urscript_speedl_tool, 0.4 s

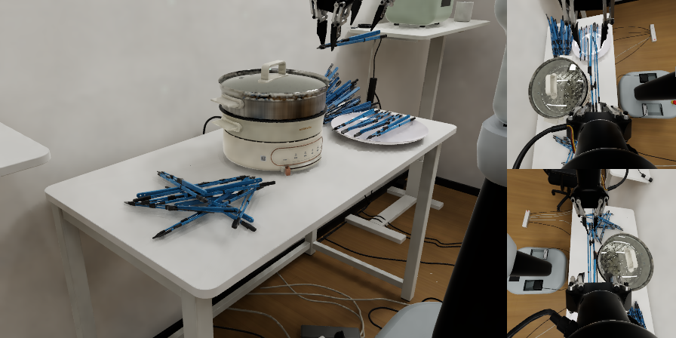R 259 115 1123, -33 93 -14, -73 -16 67, 55. L 161 146 1002, 6 95 32, 74 18 -65, 23. Camera 483, 0 40 92, 100 0 0

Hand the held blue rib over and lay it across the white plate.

speedl(in_tool([0.061, 0.001, 0.011, -0.02, 0.01, -0.01]), a=5) # right
rq_move(98) # right
speedl(in_tool([0.047, -0.009, -0.039, 0.00, 0.00, -0.01]), a=5) # left
rq_move(255) # left
